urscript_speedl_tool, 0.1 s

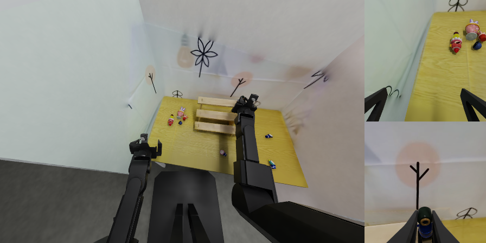R 347 441 407, 27 5 96, 96 0 -27, 20. L -180 526 182, -10 56 82, 99 15 2, 99. Base. Camera 676, 0 86 50, 100 0 0

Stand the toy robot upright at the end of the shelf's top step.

speedl(in_tool([-0.015, -0.005, 0.011, 0.01, 0.09, 0.09]), a=5) # right
rq_move(242) # right
speedl(in_tool([0.000, 0.000, 0.000, 0.00, 0.00, 0.00]), a=5) # left
rq_move(3) # left
set_base([0.000, 0.000, 0.00])
